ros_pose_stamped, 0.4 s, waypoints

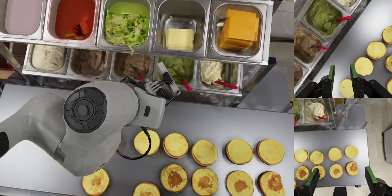R 351 -367 394, 49 -2 -87, -1 -100 2, 91. L 452 29 288, 45 -22 -87, -75 -61 -24, 36. Camera 180 -2 926, 40 4 -92, 11 -99 0
right_pose: {position: {x: 0.3507, y: -0.3675, z: 0.3943}, orientation: {x: 0.967, y: -0.002, z: 0.254, w: 0.010}}
right_gripper: {position: 0.0908}
left_pose: {position: {x: 0.4516, y: 0.0287, z: 0.2885}, orientation: {x: -0.861, y: 0.439, z: -0.258, w: 0.005}}
left_gripper: {position: 0.0361}

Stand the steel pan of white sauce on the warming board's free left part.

left_pose: {position: {x: 0.5016, y: -0.1237, z: 0.2370}, orientation: {x: -0.745, y: 0.621, z: -0.243, w: 0.008}}
left_gripper: {position: 0.0362}
